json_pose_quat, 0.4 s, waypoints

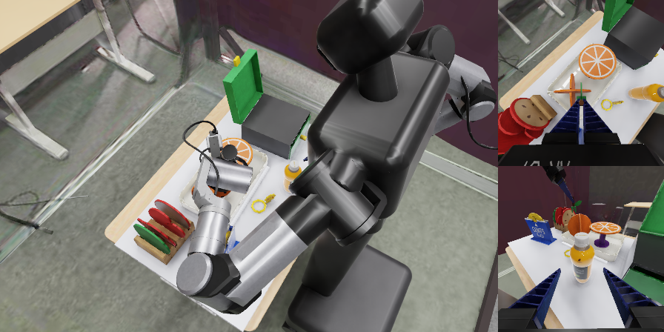R 138 -107 110, 74 62 -26, 65 -76 0, 84. L 342 109 202, 39 -43 -81, -73 -69 1, 9. Camera -57 585 1182, 29 -47 -84, -85 -53 0
{"right": {"position": [0.138, -0.107, 0.110], "rotation": [0.211, -0.746, -0.272, -0.570], "gripper": 0.084}, "left": {"position": [0.342, 0.109, 0.202], "rotation": [0.126, 0.876, -0.374, 0.278], "gripper": 0.009}}

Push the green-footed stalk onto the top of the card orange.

{"right": {"gripper": 0.085}, "left": {"position": [0.372, 0.110, 0.205], "rotation": [0.120, 0.879, -0.370, 0.278], "gripper": 0.000}}
